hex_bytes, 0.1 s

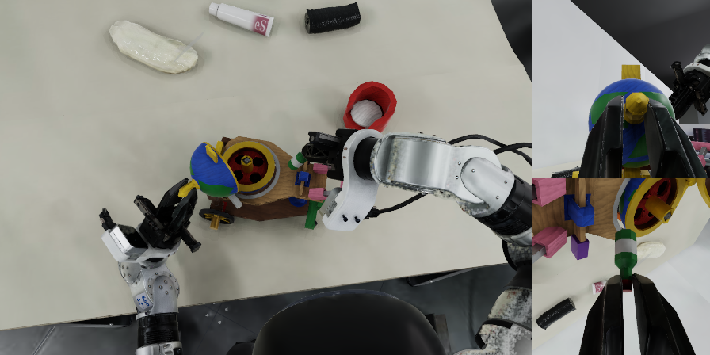R 62 475 231, -53 74 43, -83 -56 -6, 7. L -107 486 176, 50 -74 45, 65 -2 -76, 14. Camera 686, 0 93 37, 100 0 0

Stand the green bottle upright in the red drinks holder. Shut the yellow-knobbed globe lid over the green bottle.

82B84381183380B717FFF7FC7FE805800800800FFF
